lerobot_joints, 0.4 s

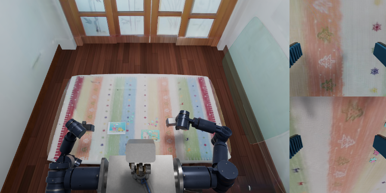R joints 161 -68 11 99 66 -91 68, 426 -259 87, 16 5 -99, -11 99 4, 92. L joints -106 -77 117 -135 -17 128 -36, 383 415 107, 26 -2 -97, -3 -100 2, 92. Camera -124 -4 1357, 55 -2 -84, -1 -100 1
{"right_j1.pos": 161.5, "right_j2.pos": -68.4, "right_j3.pos": 11.1, "right_j4.pos": 98.6, "right_j5.pos": 65.8, "right_j6.pos": -91.1, "right_j7.pos": 68.1, "right_grip.pos": 100, "left_j1.pos": -106.2, "left_j2.pos": -77.1, "left_j3.pos": 116.8, "left_j4.pos": -134.8, "left_j5.pos": -17.0, "left_j6.pos": 128.1, "left_j7.pos": -36.2, "left_grip.pos": 100}

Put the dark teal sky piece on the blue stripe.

{"right_j1.pos": 161.9, "right_j2.pos": -67.7, "right_j3.pos": 11.3, "right_j4.pos": 99.4, "right_j5.pos": 66.9, "right_j6.pos": -92.2, "right_j7.pos": 68.2, "right_grip.pos": 100, "left_j1.pos": -106.2, "left_j2.pos": -77.1, "left_j3.pos": 116.8, "left_j4.pos": -134.8, "left_j5.pos": -17.0, "left_j6.pos": 128.1, "left_j7.pos": -36.2, "left_grip.pos": 100}
